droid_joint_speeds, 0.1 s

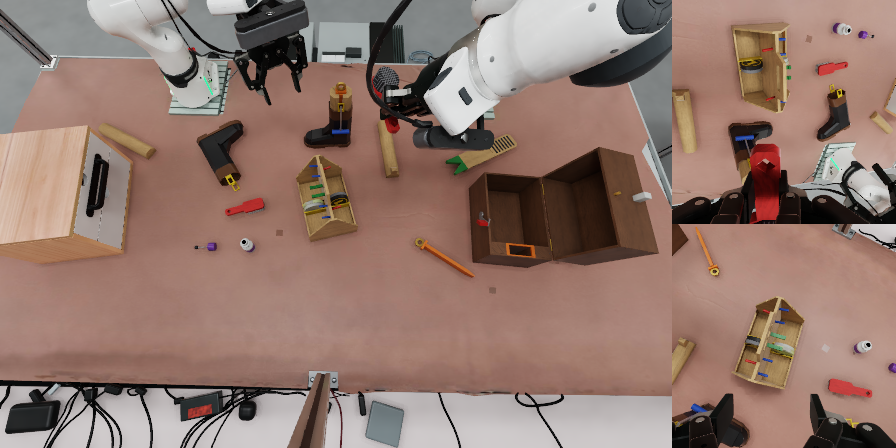R joints 26 -14 25 -119 -3 124 21, 368 -90 425, 31 16 -94, 51 -86 2, 68. L joints -16 14 -12 -76 -29 84 -39, 464 127 488, -34 -42 -84, 22 -91 36, 23. Camera 836 32 936, -32 -1 -95, -2 100 0

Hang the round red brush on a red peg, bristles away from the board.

[0.01, -0.13, -0.13, -0.10, 0.06, -0.13, -0.14, 0.23, 0.01, -0.01, -0.01, 0.06, -0.01, 0.01, 0.18, 1.00]
